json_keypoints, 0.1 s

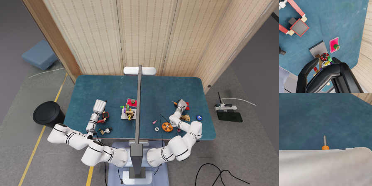R 515 -379 68, 64 49 -59, 68 -73 12, 13, tips -22 99 115, -42 110 144, -35 73 84, -48 74 69, -61 80 56. L 413 274 228, 36 -46 -81, 80 -30 52, 32, tips 28 90 117, 53 121 138, 44 73 82, 57 75 69, 70 80 55. Camera -156 -2 1303, 54 -1 -84, -1 -100 1
{"right": {"points": [438.6, -438.2, 139.4, 503.7, -367.1, 66.1, 526.1, -391.1, 70.2], "thumb": [-22.0, 98.9, 115.2], "index": [-42.2, 110.1, 143.6], "middle": [-34.9, 73.5, 83.9], "ring": [-47.6, 74.4, 69.1], "little": [-61.5, 80.5, 55.8]}, "left": {"points": [370.0, 328.3, 325.7, 433.7, 265.8, 241.4, 392.3, 281.2, 214.6], "thumb": [27.8, 90.2, 116.7], "index": [52.5, 120.6, 137.6], "middle": [44.5, 73.2, 82.3], "ring": [57.3, 75.1, 68.6], "little": [69.9, 80.4, 54.5]}}

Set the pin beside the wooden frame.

{"right": {"points": [432.0, -423.4, 156.5, 498.2, -353.2, 84.4, 512.8, -366.5, 87.7], "thumb": [-22.0, 98.9, 115.3]}, "left": {"points": [392.1, 306.8, 329.5, 451.8, 241.6, 244.8, 410.4, 252.2, 221.5], "thumb": [28.2, 89.7, 117.4], "index": [52.6, 120.8, 137.6]}}
